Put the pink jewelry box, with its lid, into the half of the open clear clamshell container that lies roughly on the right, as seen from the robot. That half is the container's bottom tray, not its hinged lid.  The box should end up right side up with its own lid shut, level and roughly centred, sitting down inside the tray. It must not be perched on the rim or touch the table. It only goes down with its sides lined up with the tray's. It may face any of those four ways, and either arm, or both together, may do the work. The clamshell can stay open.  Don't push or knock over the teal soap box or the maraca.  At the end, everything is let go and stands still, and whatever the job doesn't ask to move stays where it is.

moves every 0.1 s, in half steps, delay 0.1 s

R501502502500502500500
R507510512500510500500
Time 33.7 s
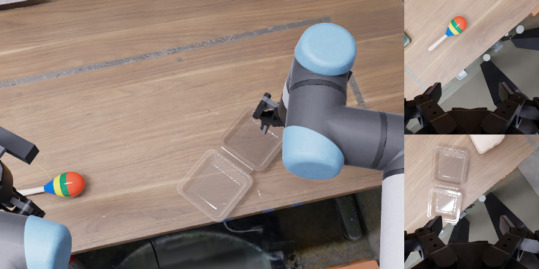C566 R539715343499600499588501452085 L419713311499600499588500453085

R517522525500524502500
R529536540499538504500
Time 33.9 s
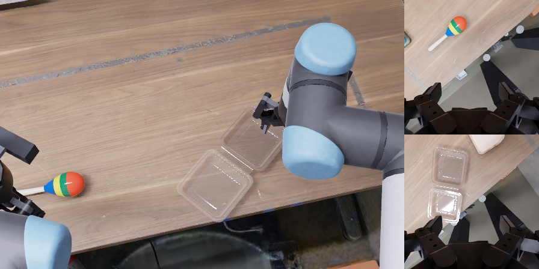C566 R539715343499600500587501451085 L419713311499600499588500453085

R545554554501556504500
R558570565501570506500
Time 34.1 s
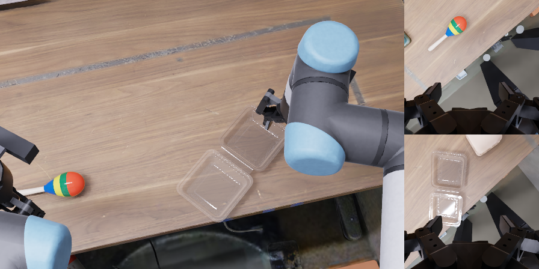C566 R541716345498600500584502445085 L419713311499600499588500453085

R571584573500584508500
R584598578500596510500
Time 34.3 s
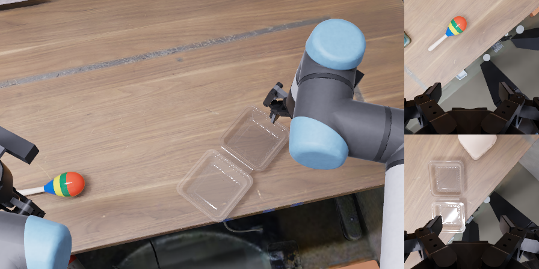C566 R544720349497600501575503434085 L419713311499600499588500453085

R596608579498606510500
R605618575497612512500
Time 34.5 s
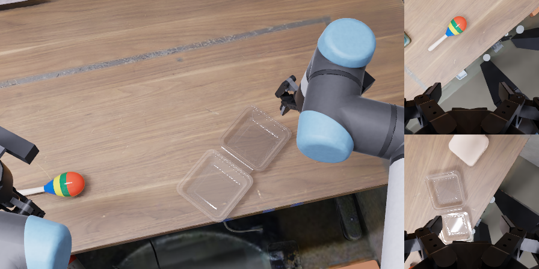C566 R549725354495600502561504421085 L419713311499600499588500453085

R613624568497618512500
R617628561497620514500
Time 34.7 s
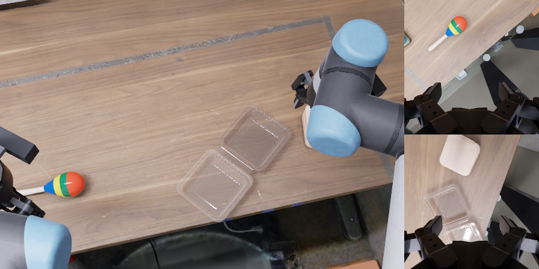C566 R555732359494600503541505409085 L419713311499600500588500453085

R619628551497620514500
R620626541497620514500
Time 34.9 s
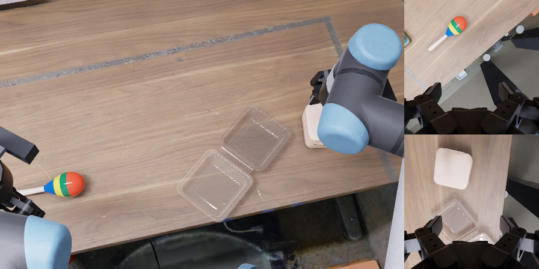C566 R562739363492600504518506402085 L419713311499600500588500453085

R616622532497616514500
R608616520497610514500
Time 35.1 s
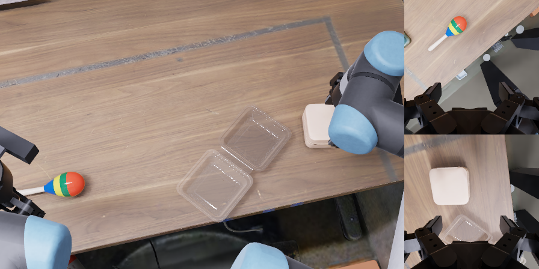C566 R567744366491599506499506400085 L419713311499600500588500453085

R600608512497602514500
R587598504497590514500
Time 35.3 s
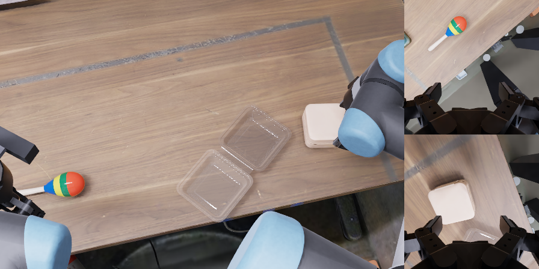C566 R576753368490599508469505405085 L419713311499600500588500453085

R574584499497578512500
R558568498498562510500
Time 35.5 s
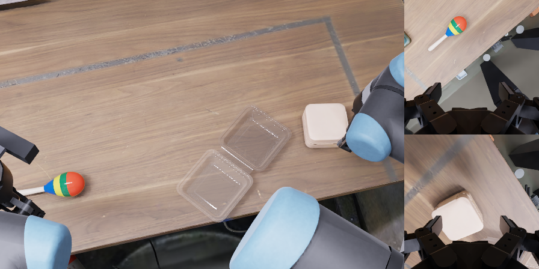C566 R582759369489599510451503413085 L419713311499600500588500453085

R542550496498546508500
R526534494499530506500
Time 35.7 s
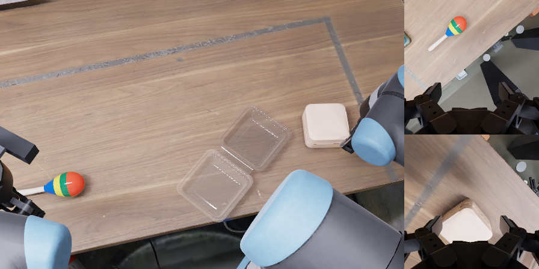C566 R585763369488599511439502420085 L419713311499600500588500453085

R514522495499518504500
R505514495499510504500
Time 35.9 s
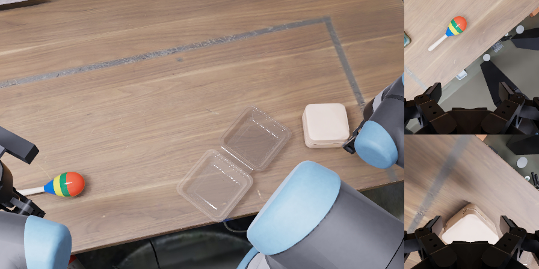C566 R587765369488599512435501424085 L419713311499600500588500453085

R501510496
R499508496
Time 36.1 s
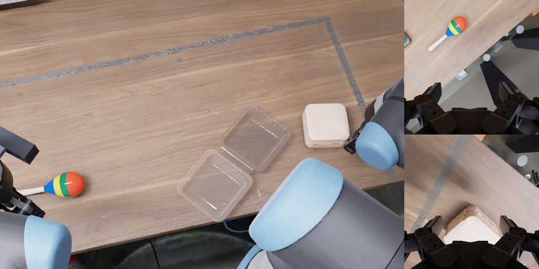C566 R588765369488598512432501427085 L419713311499600500588500453085

R499506496
R499506496
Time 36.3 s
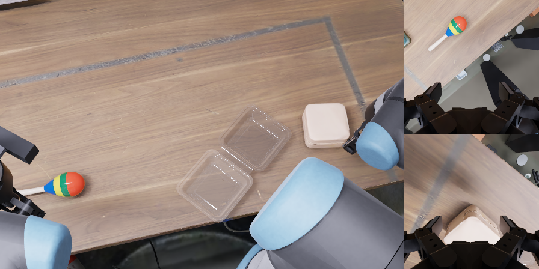C566 R588766369487598513432501427085 L419713311499600500588500453085

R499504496
hold
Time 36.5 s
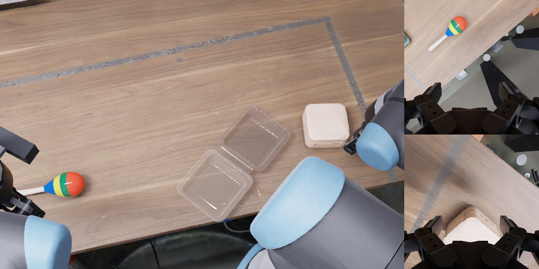C566 R588766369487598512431500427085 L419713311499600500588500453085

hold
hold
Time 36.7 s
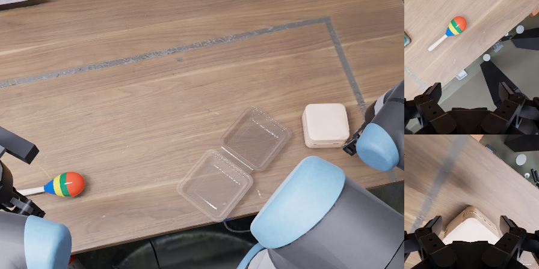C566 R588766368487598512431500427085 L419713311499600499588500453085

hold
L504498507500502500500
L517492525499510498500
L538486554499522496500
L567478590498536491500
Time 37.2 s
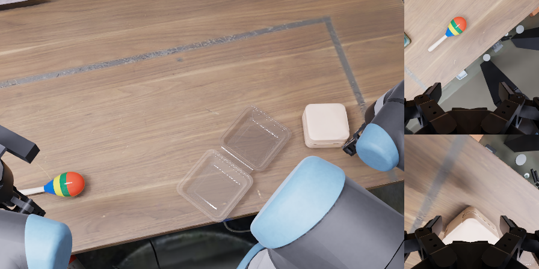C566 R588767368487598512431500427085 L419713312500600499588500452085

L599472629497550487500
L633472666498564483500
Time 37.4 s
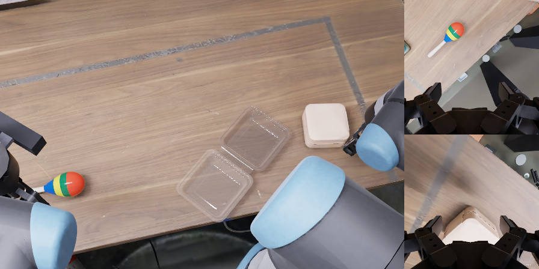C566 R588767368487598512431500427085 L423712316501600499584499446085

L667478696498578481500
L639486659498564483500
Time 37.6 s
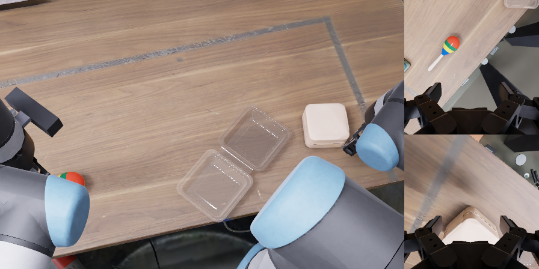C566 R588767368487598512431500427085 L430710325504600498577496436085

L666498675498572481500
L695516689499580479500
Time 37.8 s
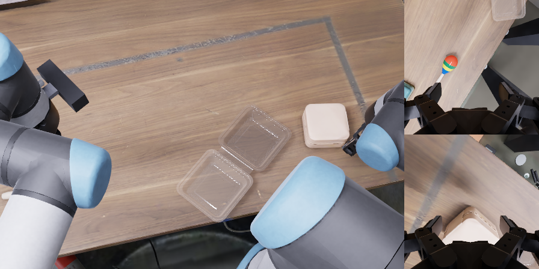C566 R588767368487598512431500427085 L439709337507600496566493425085

L663516652500564484500
L700536671501576480500
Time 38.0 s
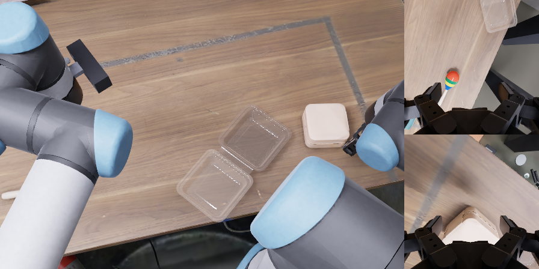C566 R588766368487598512431500427085 L449709347510599495554490416085

L733558679502584476500
L694552643501568480500
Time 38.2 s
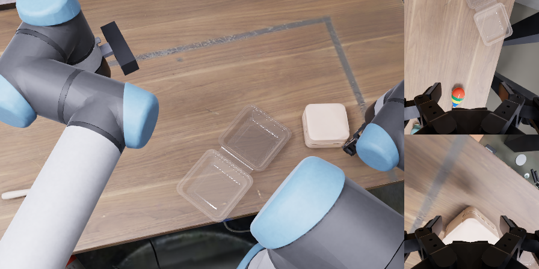C566 R588766368487598512431500427085 L460711357513599493540488409085

L729576652502578476500
L672562607502558482500
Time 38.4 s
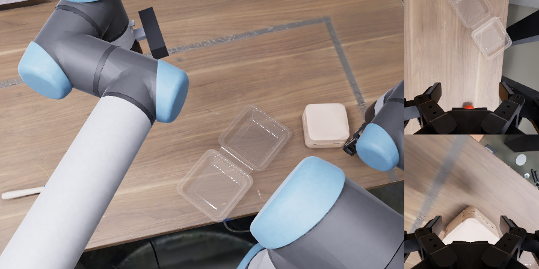C566 R588766368487598512431500427085 L470713365516598491528487405085

L711588616503570480500
L743616618504578476500
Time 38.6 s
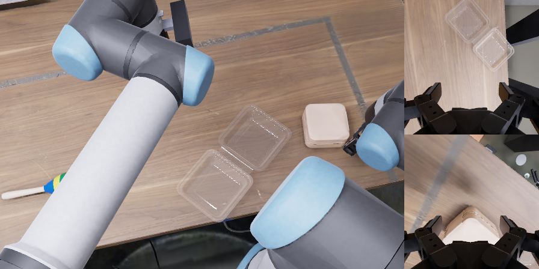C566 R588766368487598512431500427085 L485718374519597488510486402085

L704600594503564480500
L731626592504572476500
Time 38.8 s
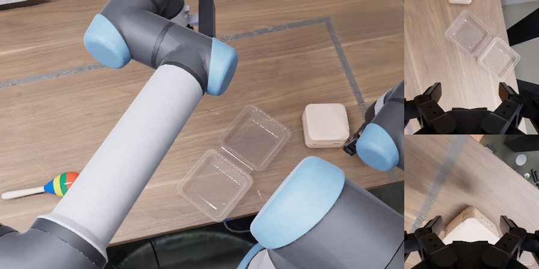C566 R588766368487598512431500427085 L497724381522597486495487401085

L670598561502554482500
L696622559503560478500
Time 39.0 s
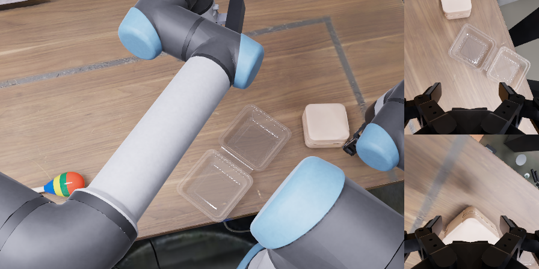C566 R588766368487598512431500427085 L510731387524596483481488403085

L712642551504566476500
L672618537503554480500
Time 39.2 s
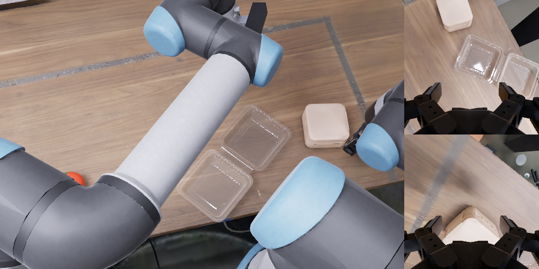C566 R588766368487598512431500427085 L521737391525595481469489406085

L682632529503556478500
L675634517503554478500
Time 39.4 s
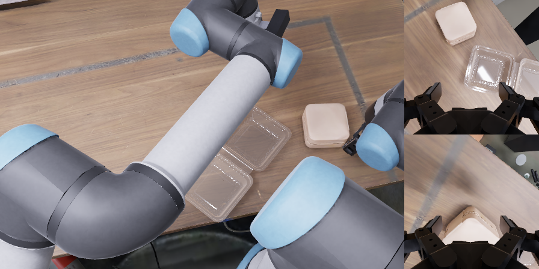C566 R588766368487598512431500427085 L533745393527594478457492410085

L670636510503552478500
L649624503503548480500
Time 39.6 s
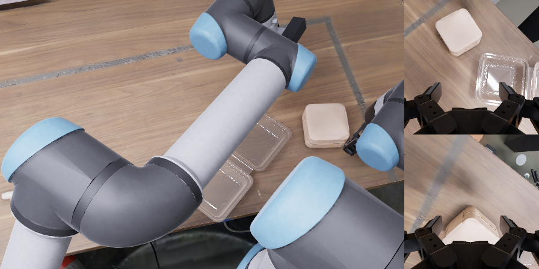C566 R588766368487598512431500427085 L543753395529593476447494416085

L615598499502536484500
L577566498502524490500
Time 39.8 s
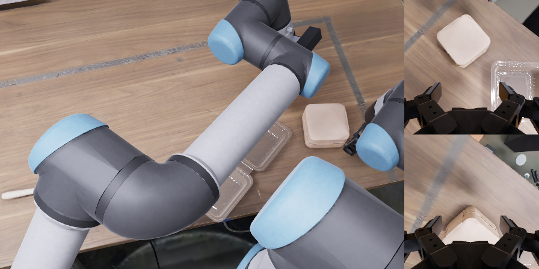C566 R588766368487598512431500427085 L552760395530592473438497421085

L546540497501514494500
L525522498500508498500
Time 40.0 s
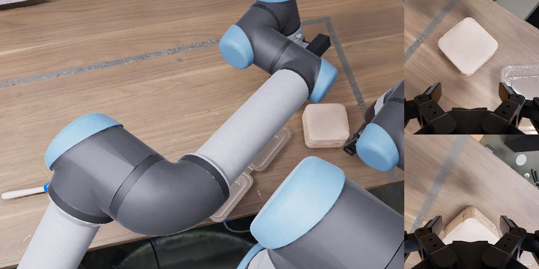C566 R588766368487598512431500427085 L557765395531591472434499425085

L515512499
L508506500
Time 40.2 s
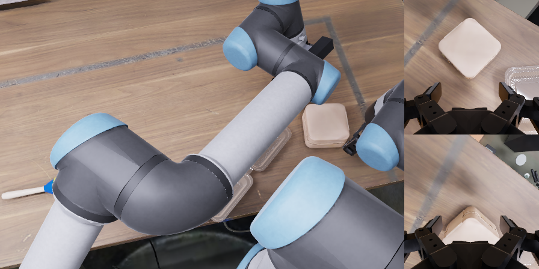C566 R588766368487598512431500427085 L559766395531591471432500426085

L506504499
L504504499
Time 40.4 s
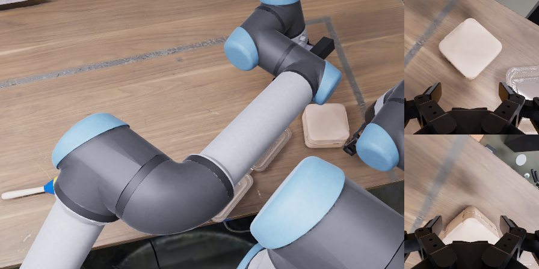C566 R588766368487598512431500427085 L560767395531591471432500427085

hold
hold
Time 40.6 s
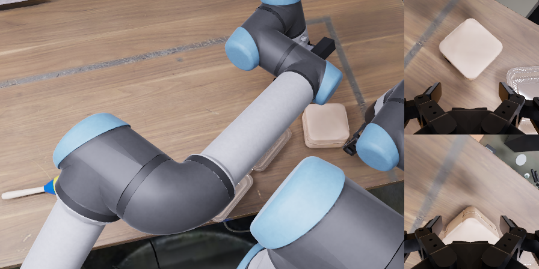C566 R588766368487598512431500427085 L560767395530591471432500427085

hold
hold
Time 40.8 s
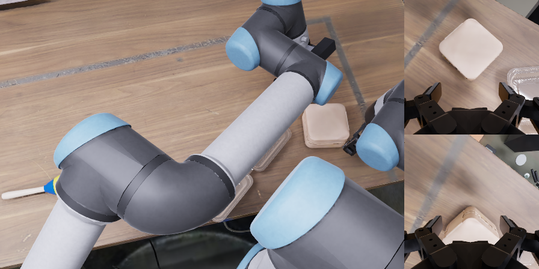C566 R588766368487598512431500427085 L560767395530591471431500427085

hold
R497508503500500500460 L498506500500500500460
R495514505500500500460 L498514500500500500460
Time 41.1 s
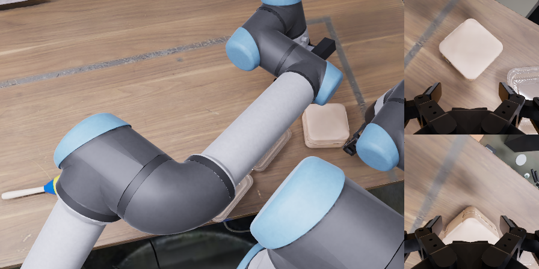C566 R588766368487598512431500427085 L560767395530591471431500427085

R493516504498500500460 L498516500500500500460
R493522504 L498522500
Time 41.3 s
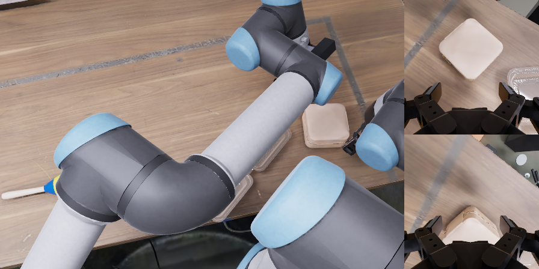C566 R588767369487598512431500427080 L560768395530591471431500427081

R493524502498500500460 L499524498500500500460
R495526503500500500471 L499526498500500500469
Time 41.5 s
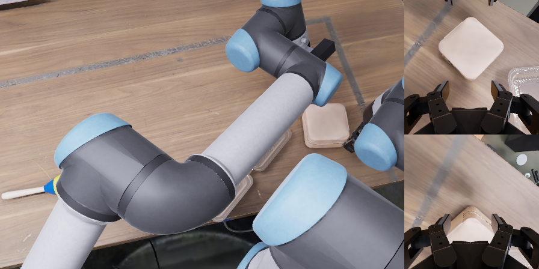C566 R587768369487598512431500427054 L560769395530591471431500427055

R496526501500500500485 L500526498500500500484
R496524501500500500487 L500524498500500500487
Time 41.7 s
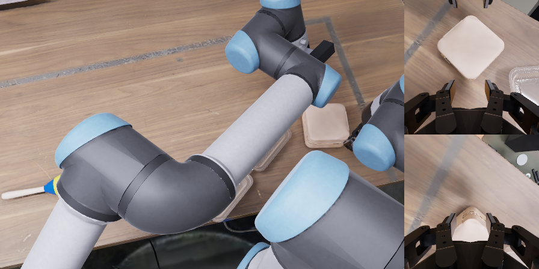C566 R587769369487598512431500427042 L560770395530591471431500427043

R496520499500500500493 L500520498500500500491
R496518501 L501518496
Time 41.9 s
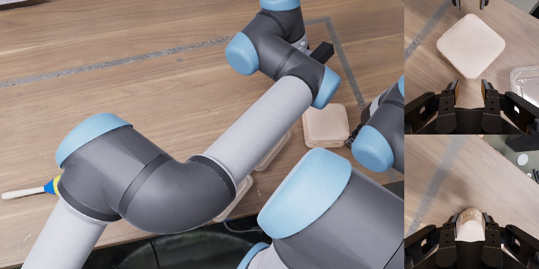C566 R587770369488598512431500427033 L560771395531591471431500427033

R496518501 L501518496
R496516501 L501518494
